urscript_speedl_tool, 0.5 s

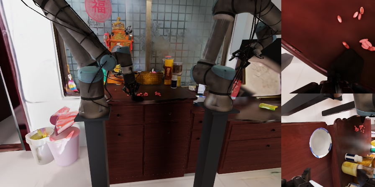R 725 121 1140, -74 67 6, -67 -74 6, 88. L -45 307 894, 18 98 12, 83 -22 51, 9. Camera 445, 0 30 95, 100 -1 0

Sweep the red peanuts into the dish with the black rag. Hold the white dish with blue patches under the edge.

speedl(in_tool([0.000, 0.000, 0.000, 0.00, 0.00, 0.00]), a=5) # right
rq_move(0) # right
speedl(in_tool([0.033, -0.037, -0.008, 0.04, -0.05, 0.23]), a=5) # left
rq_move(255) # left
